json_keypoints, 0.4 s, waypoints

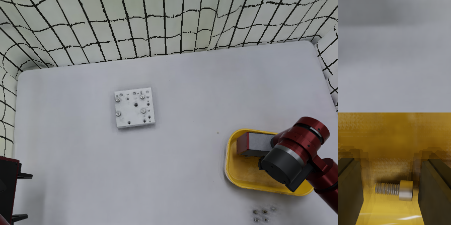R 456 -170 25, 0 0 -100, 16 99 0, 33. L 378 433 132, 0 0 -100, 100 -2 0, 78. Camera 376 111 720, 30 -5 -95, -7 -100 3
{"right": {"points": [456.9, -169.6, 145.3, 452.0, -196.0, 25.4, 460.6, -143.6, 25.2]}, "left": {"points": [378.5, 432.9, 251.6, 427.2, 432.3, 131.6, 329.7, 433.9, 131.6]}}

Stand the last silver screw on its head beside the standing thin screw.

{"right": {"points": [451.4, -169.9, 185.0, 451.5, -197.1, 65.2, 449.6, -144.3, 64.9]}}
